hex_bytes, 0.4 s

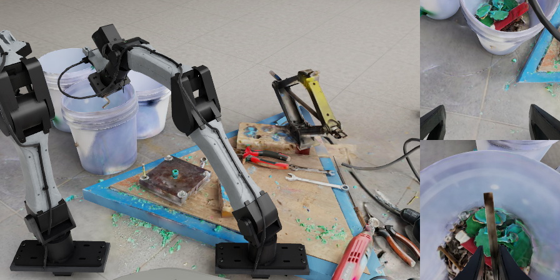R -313 643 1198, -48 72 49, 69 -3 72, 14. L -467 543 1016, 25 83 49, 90 -1 -44, 73. Camera 835, 0 56 83, 100 0 0

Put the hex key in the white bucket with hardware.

7647F09977F27EC7DFFFF8008008008008008003EE
